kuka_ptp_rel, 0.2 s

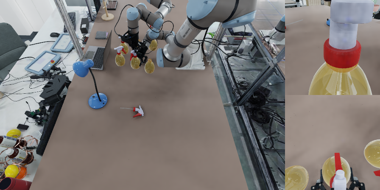R joints 31 -22 73 -101 110 12, 475 98 177, 0 0 -100, 82 -57 0, 17. L joints -18 -156 -57 -58 -63 -143, 475 98 29, 43 73 -53, 86 -51 -1, 83. Camera 368 1117 1009, 3 -58 -82, -100 -3 -1

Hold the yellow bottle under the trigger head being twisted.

R: PTP_REL {A1 0.03, A2 0.07, A3 -0.11, A4 -0.13, A5 0.04, A6 20.45}
R: GRIP(0.2)
L: GRIP(60.3)
